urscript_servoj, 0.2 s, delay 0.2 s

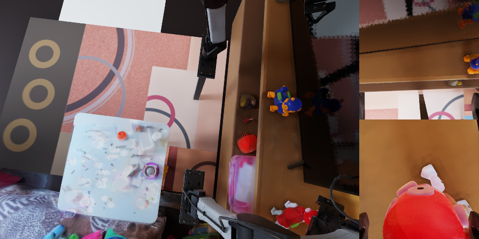R joints 4 108 92 -61 5 22, 405 -295 414, 22 -8 -97, -31 -95 0, 91. L joints 12 77 97 -84 7 11, 274 347 592, 46 -3 -89, -1 -100 3, 98. Camera -74 -136 1091, -2 16 -99, 99 13 0
servoj([0.0730, 1.8823, 1.6012, -1.0720, 0.0888, 0.3799]) # right
rq_move(17) # right
servoj([0.2139, 1.3430, 1.6974, -1.4619, 0.1248, 0.1859]) # left
rq_move(0) # left

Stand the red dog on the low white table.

servoj([0.0643, 1.8913, 1.5886, -1.0547, 0.0861, 0.3716]) # right
rq_move(21) # right
